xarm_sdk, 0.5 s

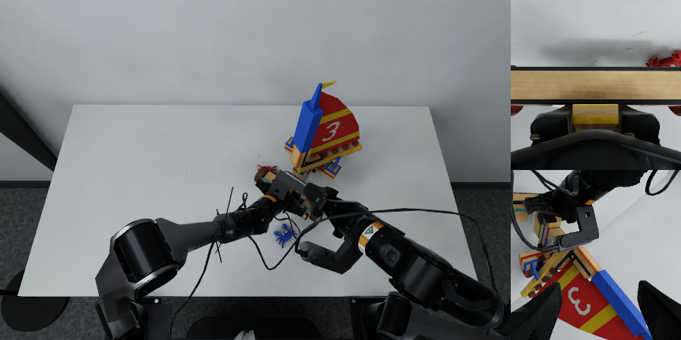R 206 -120 315, 70 40 -59, 11 76 64, 69. L 324 -93 79, 62 -49 -61, 60 80 -4, 31. Camera -4 14 884, 42 -1 -91, 1 -100 1
right.set_servo_cartesian([206.3, -120.0, 314.6, 132.8, 29.0, 143.8])
right.set_gripper_position(586)
left.set_servo_cartesian([323.5, -93.0, 78.9, -176.6, 52.1, 145.6])
left.set_gripper_position(266)

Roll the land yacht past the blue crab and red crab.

right.set_servo_cartesian([206.4, -120.0, 314.5, 132.9, 29.0, 143.8])
left.set_servo_cartesian([312.5, -138.3, 86.0, -176.9, 57.5, 155.3])
left.set_gripper_position(139)
